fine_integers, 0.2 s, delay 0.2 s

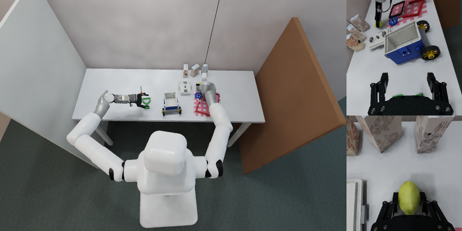R 732 -285 24, 65 -4 -76, -5 -100 0, 37. L 518 131 141, 18 -89 -43, -89 3 -45, 70. Camera -180 -25 1245, 46 -2 -89, -3 -100 1
73231,-28481,2390,29290,-744,10751,3721,51791,13109,14149,13750,-18876,13490,6995

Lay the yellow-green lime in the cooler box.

71271,-26024,5869,29306,1507,10636,0,51781,13086,14168,13745,-18888,13480,7028
